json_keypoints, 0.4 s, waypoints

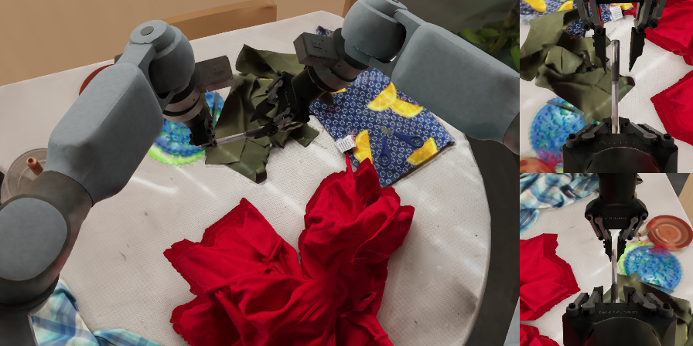R 584 -150 152, 8 61 -79, 99 -13 0, 31. L 598 -74 117, -2 -20 -98, -99 13 -1, 11. Camera 85 26 1236, 36 -13 -93, -34 -94 0
{"right": {"points": [574.4, -222.8, 246.2, 558.2, -146.2, 151.7, 609.0, -152.9, 151.5]}, "left": {"points": [600.2, -49.9, 234.7, 582.5, -72.4, 117.2, 613.7, -76.6, 117.5]}}

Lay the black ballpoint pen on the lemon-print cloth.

{"right": {"points": [580.4, -195.3, 214.9, 565.2, -119.4, 119.8, 614.9, -126.1, 119.7]}, "left": {"points": [600.1, -51.4, 234.0, 587.0, -75.6, 116.8, 606.8, -78.4, 116.8]}}
